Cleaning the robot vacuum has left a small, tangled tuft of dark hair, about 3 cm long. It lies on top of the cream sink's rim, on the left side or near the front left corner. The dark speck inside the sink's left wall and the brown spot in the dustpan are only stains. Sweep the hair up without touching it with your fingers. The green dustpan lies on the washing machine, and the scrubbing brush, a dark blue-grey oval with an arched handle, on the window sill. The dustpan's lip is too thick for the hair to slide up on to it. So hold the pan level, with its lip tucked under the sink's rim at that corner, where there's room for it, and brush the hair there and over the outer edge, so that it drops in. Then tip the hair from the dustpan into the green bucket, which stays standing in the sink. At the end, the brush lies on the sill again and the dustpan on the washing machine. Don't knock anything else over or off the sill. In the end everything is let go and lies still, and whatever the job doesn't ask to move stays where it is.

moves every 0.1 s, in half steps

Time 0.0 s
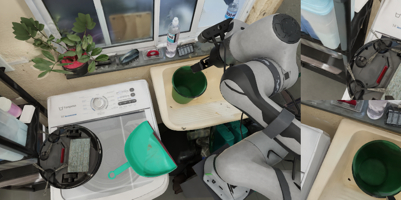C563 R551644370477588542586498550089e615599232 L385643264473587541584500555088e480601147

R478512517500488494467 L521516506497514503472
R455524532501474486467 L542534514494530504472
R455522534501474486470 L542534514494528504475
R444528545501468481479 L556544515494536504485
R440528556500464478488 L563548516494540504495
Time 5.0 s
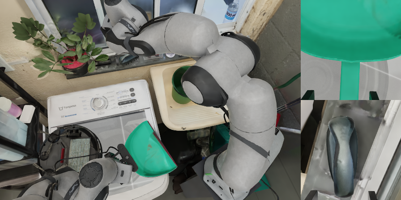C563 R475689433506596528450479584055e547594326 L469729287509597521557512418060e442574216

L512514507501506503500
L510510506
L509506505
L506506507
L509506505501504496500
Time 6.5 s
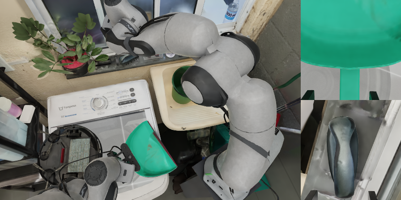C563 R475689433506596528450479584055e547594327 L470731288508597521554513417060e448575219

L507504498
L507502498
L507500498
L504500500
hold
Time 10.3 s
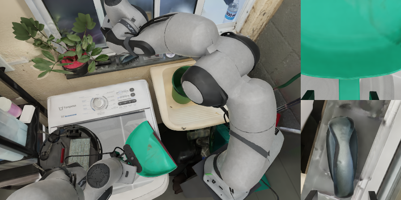C563 R475689433506596528450479584055e547594327 L473734290509597524551516415060e450577226

L489518485494494500500e491504512
L487516484494494500500e492502510
L484514485494494500500e493502506
L482514485494496500500
L478514485495496502500
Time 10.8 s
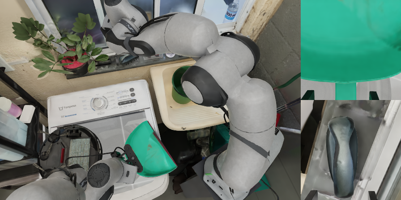C563 R475689433506596528450479584055e547594327 L473735290510597523552515416060e450577227

L478514485495496502500
L484512485495496502500
L489508485
L491504490
L494500493
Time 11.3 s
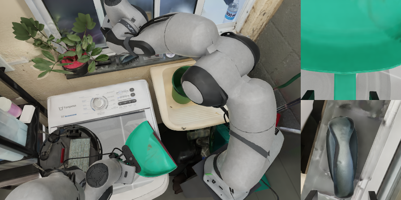C563 R475689433506596528450479584055e547594327 L471737288509597521553513416060e449578228

L499498497
hold
hold
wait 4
L499496502
L499496502
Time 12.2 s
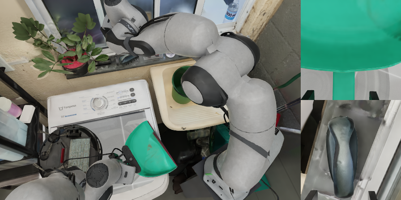C563 R475689433506596528450479584055e547594326 L471737288509597521553513416060e449578227

hold
hold
hold
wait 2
R494524504 L496524500
R488548508501500498500 L492546503
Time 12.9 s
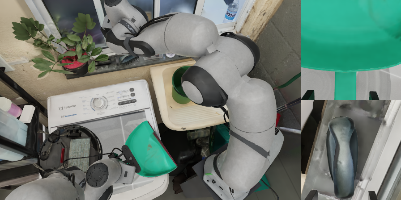C563 R475690433506596528450479584055e547595327 L471736288508597521554513417060e450578228

R488548508 L492548503
R487556512 L497560507
R490552515 L501562513
R492546516503498497500 L504560519
R493540517 L505552519
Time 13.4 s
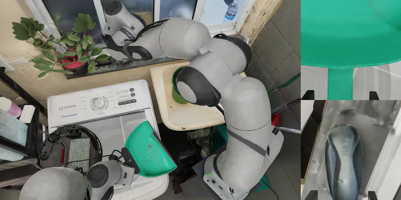C563 R474700433506596527450480584055e544598329 L470744287508598520554512417060e453582236

R495532518 L504540519
R498526516 L502530516
R498522516 L502524516
R498518516 L501520515
R498516516 L501518513
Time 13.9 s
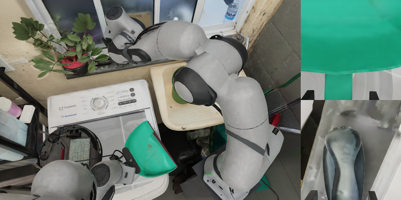C563 R474705434506596527449480584055e543600330 L470747288508598519554512417060e455585240

R499516514 L501516513
R499516514 L501516513
R499512514 L502514511
R498506512 L502514511
R498502512 L501514509
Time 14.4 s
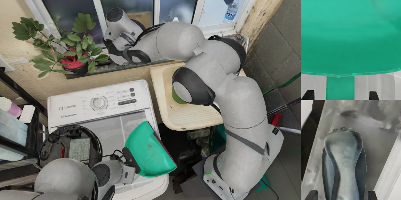C563 R474707434507596527449480584055e542601331 L470748289509597520554513417060e455586241

R498500512 L502512507
R498500512 L500506504
R498500512
R498500512503500499460 L500498500500500500460
R496500509503500499460 L500496500500500500460
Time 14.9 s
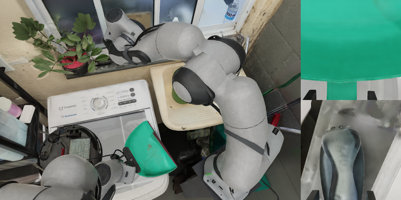C563 R474707435507596529449479583048e542602331 L470749289509597521553513416051e456587244

R497502507500500500460 L499496497500500500460
R499502504500500500460 L499496497500500500460
R499500502500500500467 L499496497500500500463
R500500500498500499476 L501496498500500500470
R503498499498500499485 L499496497500500500470
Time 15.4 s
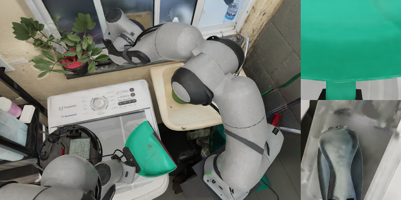C563 R473707436507595529449478583012e542602332 L470749289509597521553513416030e456587244

R503498499498500499488 L499496497500500500470
R503500497498500499488 L499496497
R503500497498500499488 L499496497
R501500496 L499496497
R501500496 L499496497
R502500494 L499496497
R501500496 L499496497
L501496498
L501496498
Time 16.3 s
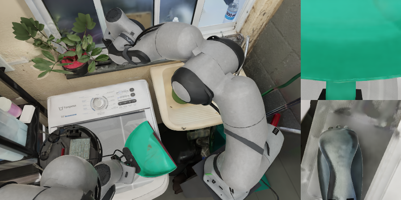C563 R473707436508595529449479583012e542603332 L470749289509597521553513416030e456587244

hold
hold
hold
hold
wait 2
R507474494 L501480498
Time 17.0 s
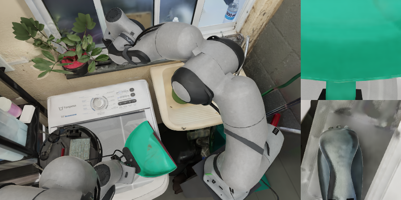C563 R473707436508596529449479584012e542602332 L470749289509597521553513416030e456586242

R514450491 L501456496
R529436475499504502490 L518450488498488499490
R541428460499506502490 L535448477499480497490
R555446436499510502490 L549460468499470497490
R567468415499514502490 L558474462500468496490
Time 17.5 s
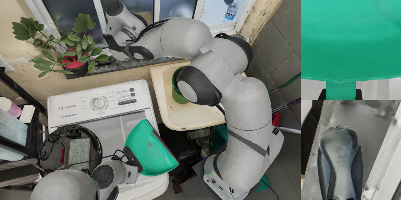C563 R478699433508596528451479585012e546597328 L474742287507597522560513421030e457581233

R574486402499518502490 L558486462500466496490
R577496397499520502490 L555494468500466496490
R574496398500520504490 L553498473499464497490
R573496402504520506490 L554498478499464497490
R573494406504520506490 L558500482500464496490
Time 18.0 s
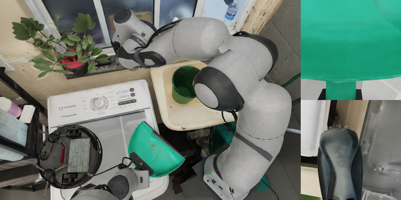C563 R489699418513596524461483590012e553587319 L483741280503597522575512435030e466580226

R575494407506520507490 L565500487500466496490
R575492407506520507490 L567502494500466496490
R572492408505520508490 L571504500501466496490
R573492406503520508490 L572508502501466496490
R570492407505520508490 L572512507503466497490
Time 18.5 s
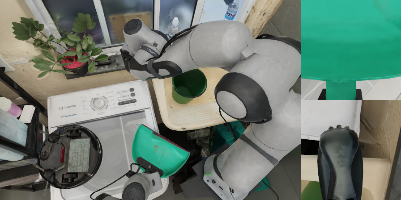C563 R502699403516596521471484594012e562579310 L494740274502598521587509451030e473580218

R570494409505520508490 L566518513503468499490
R568494408505520508490 L561520519504470501490
R567494410505518510490 L557522524504472501490
R565494409505518510490 L555524530506474502490
R564494411505520510490 L553524534506476502490
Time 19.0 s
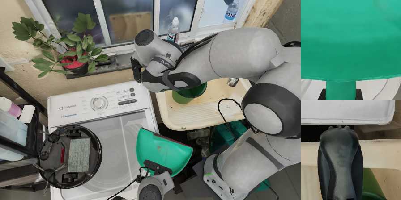C563 R514700388518597519481484597012e572575300 L504742272500598520594507465030e482583212

R564494411505520510490 L550524537506476502490
R564494411505520510490 L546526537507480503490
R564496411505520510490 L541526537507482503490
R564496413505518508490 L538526536507484503490
R564506413505518508490 L529528537507488503490
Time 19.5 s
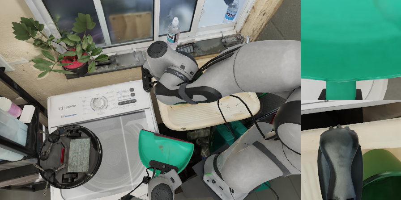C563 R526701374519597516492485599012e583572290 L511745273498598520597507475030e489587209

R563514415505516508490 L520530538507490503490
R556518421505514508490 L514530536506494502490
R552530428505512508490 L511526532506494502490
R547540435507508509490 L509520531506496500490
R542546441507506509490 L509514531506496500490
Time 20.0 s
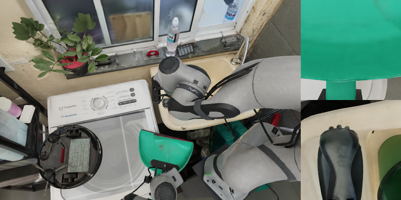C563 R536707361520597515498485599012e591572283 L512748274497598519597507477030e492589210

R528534455507506509490 L508512529506498500490
R521532463506504511490 L508510529508498501490
R513526471506504511490 L508510529508498501490
R511526476507504509490 L507510526508498501490
R511524478507504509490 L505508519
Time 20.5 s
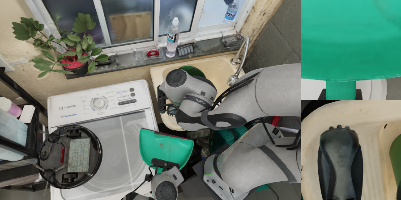C563 R542714354520597515499485599012e593572281 L513749277497598522597508478030e494591211

R507520483507504509490 L502506511
R504516484505502508490 L500502504
R502512488505502508490
R500512489505502508490 L499496497
R500512489505504508490 L499496497
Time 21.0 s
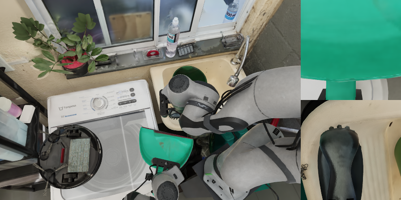C563 R544717351520597515499485599012e593572280 L513750278496597523597509479030e496592212

R500512489505504508490 L499496497
R497508492505504508490 L500496496
R495504496505504508490 L500496496
R492500499505504508490 L500496496
R491500501505502508490 L500496496
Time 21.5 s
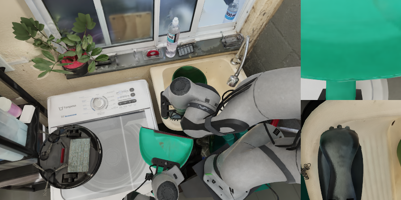C563 R545719350520597516499484599012e592572280 L513750278496597523597509479030e496592212

R491498501505502508490 L500496496
R491500501505502508490 L500496496
R494498498504502506490 L500496496
R496498499 L500496496
R498496499 L497498497
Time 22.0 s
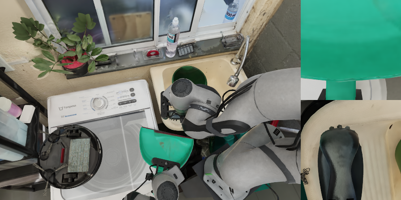C563 R544719350517597517501482598012e593572280 L514749278497597523597508479030e495592212

R500496500 L497500497
hold
hold
hold
hold
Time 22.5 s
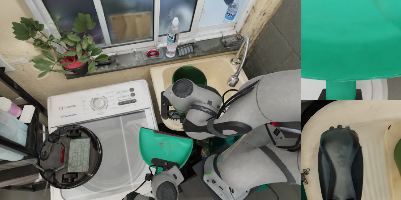C563 R544718350516597518501482598012e593573279 L513749278497597523597508479030e495592212

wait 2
R502520501 L505500508497502501490
R502538501 L511500517496502500490
R500538500 L511500517
R498546499 L513498528
R496548500 L512498537
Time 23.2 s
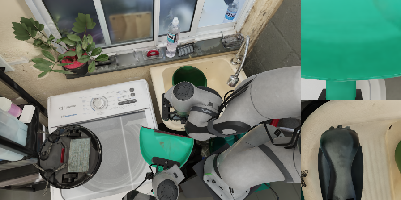C563 R544722350516597519501481598012e590572282 L514749279497597522597508479030e495592212

R494540500 L510500534
R494534500 L510500536
R492528503 L508502535
R492522505 L508504535
R493516508 L506506530
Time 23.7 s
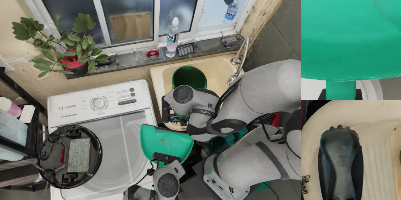C563 R545727349516597518501481598012e586572286 L515747283498598522598507480030e494591213

R492516510 L506506530
R490514509 L506508530499504504490
R490516509 L507508533499504504490
R490518509 L505508536499504504490
R491516507 L503510531498504506490
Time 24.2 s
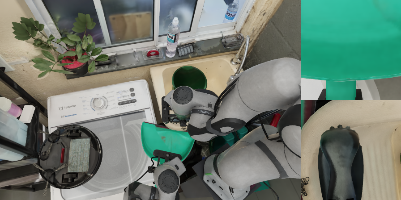C563 R545728349516597518501481598012e584572288 L516747286499598521598506480030e494591214

R493514508 L501510526498504506490
R490510509 L500512522500504506490
R490508509 L502512518500504504490
R490508509 L501512515500504504490
R491508507 L502512516500504504490
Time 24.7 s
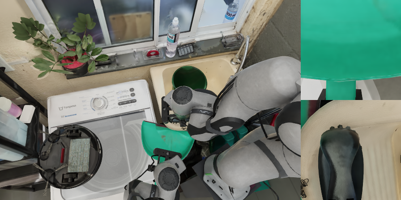C563 R545729350516597518501481598012e583572289 L516747287498598521598506479030e495592215

R493508506 L501510515
R496506505 L499508513
R499504504 L499504508
hold
hold
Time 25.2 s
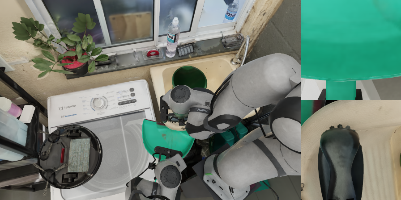C563 R544729351516597518501482598012e582572291 L516748289497598522597508478030e497594215

R501500496 L500500496
R501500496 L500500494
R501500496 L500500494
R501500496 L500500496
R501500496 L500500496
R501500496 L500500496
R501500496 L500500496
R501500496 L500500496
R501500496 L500500496
R501500496 L500498496
R501500496 L500498496
R501500496 L500498496
R501500496 L500498496
R501500496 L500498496
R504500484500506500490 L500498496
R506500474500512500490 L500498496
R506500462500518500490
R508498456498520499490
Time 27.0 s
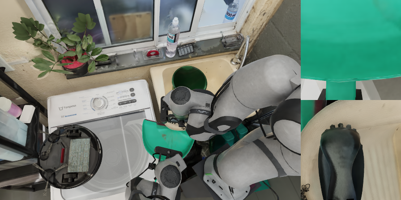C563 R544730348517597517506482598012e582572290 L516748289497598521597508478030e497594215

R508498452498522499490
R510494452498522499490
R511496449499522497490
R515498444499522497490
R519500439497522497490e597506533
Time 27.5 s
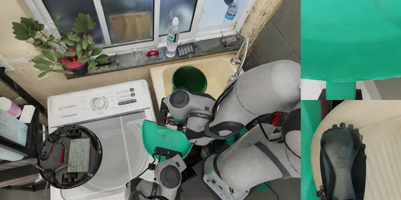C563 R543729343518597516517481597012e587572288 L516748288497598521597508478030e496593215

R523502436496522499490e624516561 L500500504
R523486440496518499490e667532561 L500500504
R521466446496516499490e694546552 L500500504
R513440460496510500490e705558526 L500500504
R500418472497506503490 L500500504
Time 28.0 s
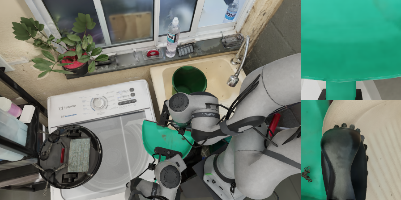C563 R547725338523596514525480595012e607576295 L516748288497598521597508478030e496593215

R495408490498502506490 L500500504
R498406499498502506490
R497404507496502505490
R496402516494500504490
R497400525 L499500491
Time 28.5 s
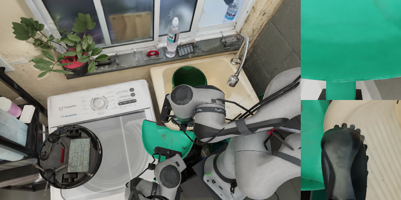C563 R546711338522597514527480594012e628584292 L516748288497598521597508478030e496593215

R498402527 L497502480
R500422522 L496502477
R502446516 L493502467
R503468508e526520506 L491502462
R506478507e518516509 L491500467
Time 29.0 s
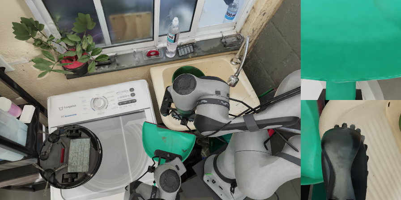C563 R546702340521597514527481594012e635589290 L516749285497598521597509476030e496593215

R504482506 L492500465
R502484505 L491498467
R500486504 L493498467
R499490504 L493498474
R498494499 L494498476
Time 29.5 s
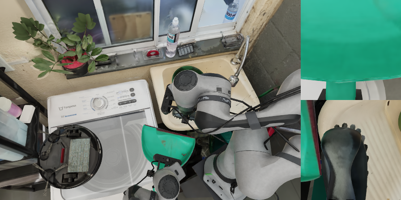C563 R546700341521597512527482595012e637591291 L515750280497598521597509475030e495592214

L494498476
Re505506515 L495498474
Re505506515 L493498474
L494498476
R499500504 L494496483
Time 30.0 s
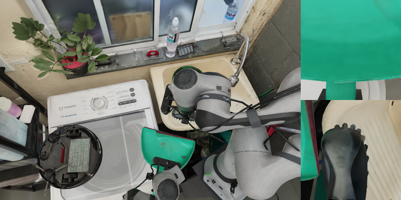C563 R546700340521597510526484595012e638591293 L514750277497598521597508475030e495592213

R500500506 L496496488
R502500507 L497496490
R502502507 L498496493
R502502505 L498496493
R500502504 L498496493
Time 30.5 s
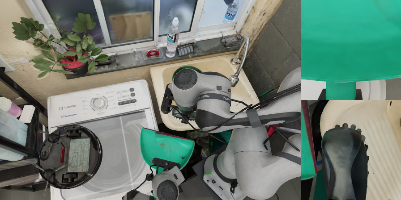C563 R546700341521597511527483595012e638592293 L514750277497598521597508477030e495591213

L500496496
hold
hold
hold
L499500504
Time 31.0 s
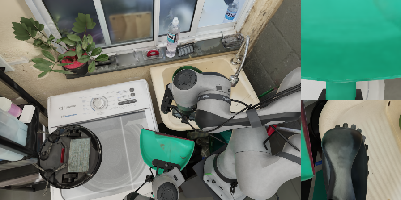C563 R546700341521597512527483595012e638592293 L514750276497598521597508478030e495591212

hold
hold
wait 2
R507482520 L500494500
R513462544503500499490 L500486500
R518444565 L501480498
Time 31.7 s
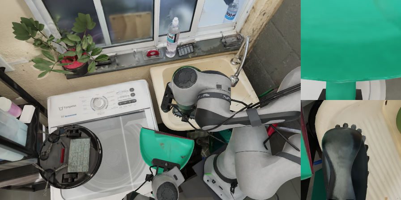C563 R547698343522597513528482594012e638592293 L514748277497597523597508478030e494591211

R516448558 L500482494
R520444564 L500482489
R524442565500496500490 L500482489494500500490
R525436574 L500478489494500500490
R522448560 L500482489494500500490
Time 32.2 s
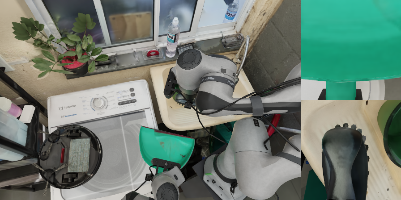C563 R550688355522597514528480594012e639592292 L514745277497597523597508479030e493589207

R526446560500496500490 L500482489
R532442562 L500480489
R537436566501498498490 L502478490
R545432567 L503468493496502499490
R555432564502500501490 L505462493498502495490
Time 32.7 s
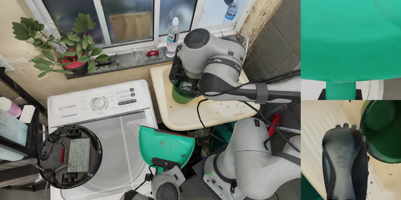C563 R555678366523596515529479593012e639593291 L513740277497597523597508479030e489586204

R556438556500500500490 L505460493498502493490
R565440549500502500490 L506458496499502491490
R571442543500504500490 L509458499499502491490
R571446538 L512458502499502491490
R578448532499504502490 L520462510499504491490
